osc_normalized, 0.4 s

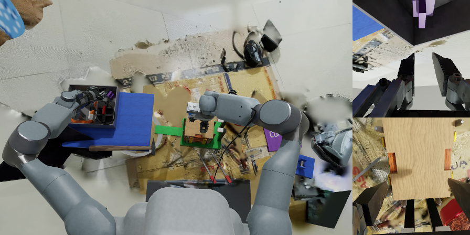R 493 -99 210, 1 -1 -100, 100 -6 1, 76. L 641 399 246, 61 -34 -71, 48 88 0, 22. Camera 71 31 1518, 33 1 -95, 6 -100 1

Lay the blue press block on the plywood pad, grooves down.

[-0.239, -0.492, 0.193, -0.072, 0.005, -0.053, -0.43, 0.000, 0.000, 0.000, 0.000, 0.000, 0.000, 0.57]
